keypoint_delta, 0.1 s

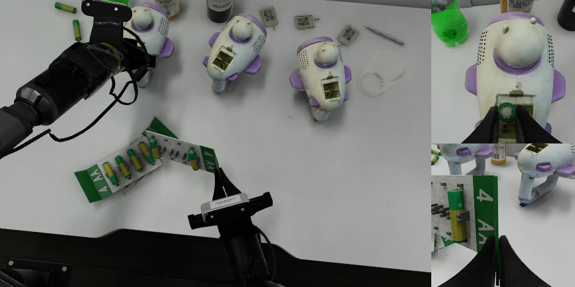R 8 735 132, -26 33 91, 96 0 28, 1. L -165 711 374, 10 80 58, 98 0 -18, 12. Camera 863, 0 97 25, 100 0 0

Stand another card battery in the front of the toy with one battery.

R500500500505500501496500499 L501503499492503498505503496
